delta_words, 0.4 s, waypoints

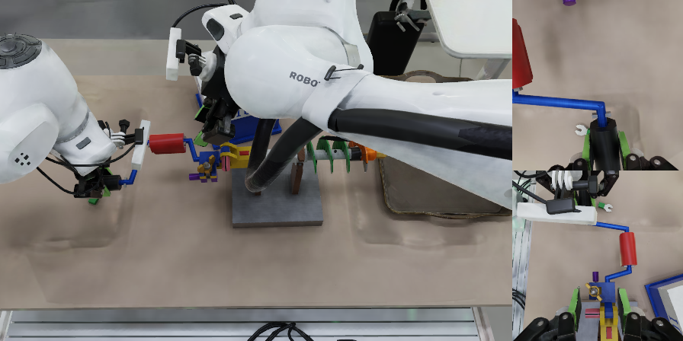R -80 593 432, -48 87 -3, -4 1 100, 44. L -273 715 392, 4 100 3, 3 3 -100, 29. Camera 858, 1 86 51, 100 -2 0

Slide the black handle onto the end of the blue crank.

R right 0 open 1 L right 10 away 1 close 29
